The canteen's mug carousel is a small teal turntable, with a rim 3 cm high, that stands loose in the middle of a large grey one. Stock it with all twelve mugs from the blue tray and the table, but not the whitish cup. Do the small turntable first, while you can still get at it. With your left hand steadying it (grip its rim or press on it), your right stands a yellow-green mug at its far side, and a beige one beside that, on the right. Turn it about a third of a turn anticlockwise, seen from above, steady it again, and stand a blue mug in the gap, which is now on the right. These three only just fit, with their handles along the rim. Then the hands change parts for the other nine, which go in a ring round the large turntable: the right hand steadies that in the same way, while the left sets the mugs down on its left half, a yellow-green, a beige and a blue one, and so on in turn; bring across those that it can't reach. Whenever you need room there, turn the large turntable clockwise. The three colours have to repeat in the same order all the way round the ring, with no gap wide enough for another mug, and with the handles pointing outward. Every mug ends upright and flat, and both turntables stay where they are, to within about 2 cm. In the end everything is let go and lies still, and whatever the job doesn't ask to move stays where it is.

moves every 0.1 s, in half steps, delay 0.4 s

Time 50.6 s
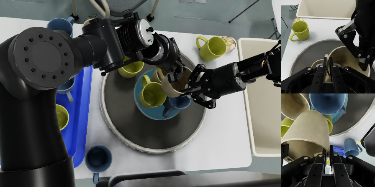C572 R567655288451587490524502403009e613547268 L569653308571571503494502600008e479579275

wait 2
R500482500
R500464500
R498454502
R498454502
R500472502
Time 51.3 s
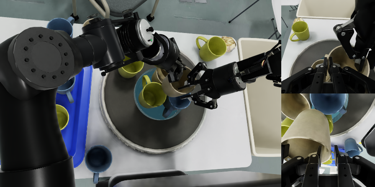C572 R567655288451587490523502403025e614546268 L569653308571571503494502600007e479579275

R500488502
hold
hold
hold
hold
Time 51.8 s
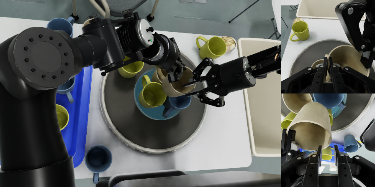C572 R567647288451587490523502403025e616541264 L569653308571571503494502600007e478579274

R524500501496510500500 L486500501500498500493
R546500505492520500500 L472502500500494500493
R577514513488536499500 L454502505502486502493
R595526518484546499500 L442500506500482502493
R607552523480556499500 L425502508500478504493
R606568530478560501500e577560513 L413504507502472504493
R606588532476562501500e575578517 L406506504500470502493
R600594536478564501500 L400508504500468502493
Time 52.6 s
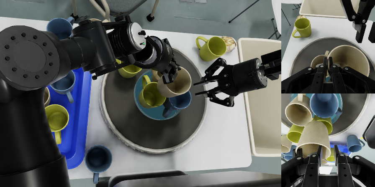C572 R578648290450586494505496400025e622542264 L564653307570571507488502599007e473578273

R594604532478562499500 L400518502500464502493
R588608529478560499500 L404526498500462502493
R581612525478560501500e542608503 L416546493500458500493e442536462
R575610525478560501500e539612492 L429562488500456498493e454552469
R567608520478562501500 L447578477496458496493
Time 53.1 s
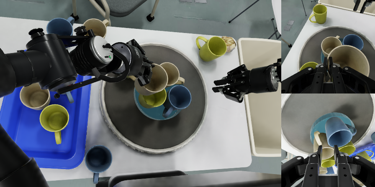C572 R604667300449586506453478415025e638558267 L542655308564573524464500593007e457576266

R555606515478560503500 L465580478496462496493
R530590506480550503500 L483572481496468498493
R512574499482542503500 L493562482496474498493
R496556498490526503500e499558484 L499546486498482498493
R488548493494512502500e499550484 L499536490498488498493
